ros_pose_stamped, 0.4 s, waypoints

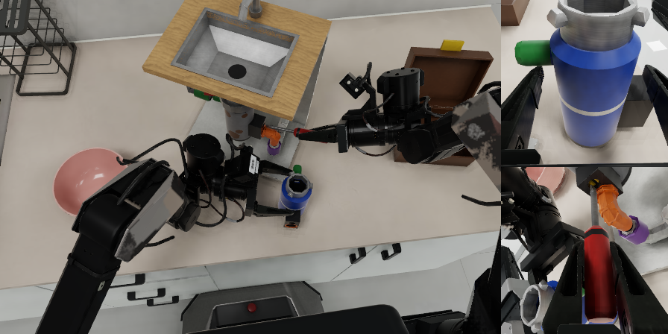R 388 -134 134, 24 91 -34, 59 -42 -70, 18. L 302 -85 78, -26 -96 -10, -96 26 0, 72. Camera 54 20 763, 41 -6 -91, -14 -99 0
right_pose: {position: {x: 0.3884, y: -0.1339, z: 0.1337}, orientation: {x: -0.795, y: -0.194, z: -0.274, w: 0.504}}
right_gripper: {position: 0.0180}
left_pose: {position: {x: 0.3018, y: -0.0846, z: 0.0784}, orientation: {x: 0.451, y: -0.590, z: 0.406, w: 0.533}}
left_gripper: {position: 0.0720}

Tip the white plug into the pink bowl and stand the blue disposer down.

right_pose: {position: {x: 0.3887, y: -0.1333, z: 0.1341}, orientation: {x: -0.795, y: -0.194, z: -0.275, w: 0.504}}
right_gripper: {position: 0.0034}
left_pose: {position: {x: 0.2979, y: -0.0976, z: 0.0753}, orientation: {x: 0.452, y: -0.590, z: 0.405, w: 0.532}}
left_gripper: {position: 0.0725}
